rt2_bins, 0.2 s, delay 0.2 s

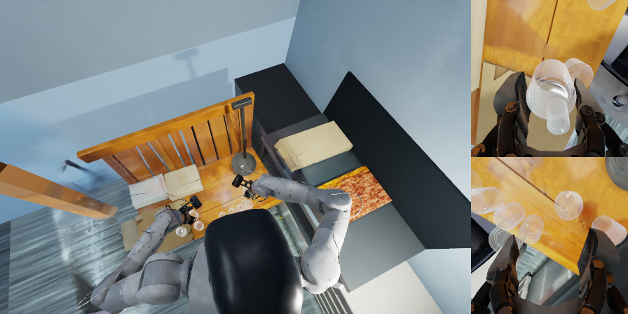R 392 -67 168, 18 27 -94, 85 -53 1, 75. L 271 254 148, 25 -32 -91, -79 -61 -1, 51. Camera 57 11 1359, 42 -1 -91, -4 -100 -1

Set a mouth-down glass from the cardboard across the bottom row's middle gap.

0 134 127 122 127 129 133 101 131 104 128 129 128 119 234
